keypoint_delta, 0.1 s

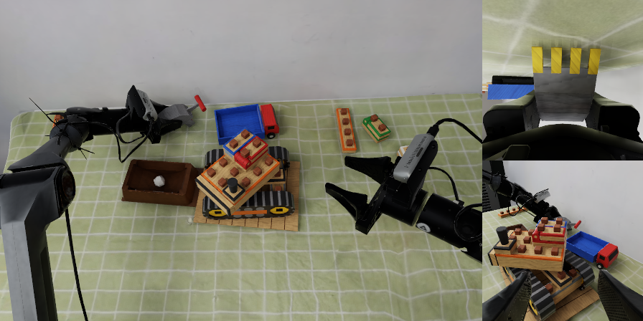R 142 519 296, -77 22 60, 61 -3 79, 57. L -206 676 566, 79 45 41, -46 1 89, 41. Camera 711, -4 84 54, 100 5 0

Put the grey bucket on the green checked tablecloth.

R508501534513516522532509517 L501483499507501486494501511
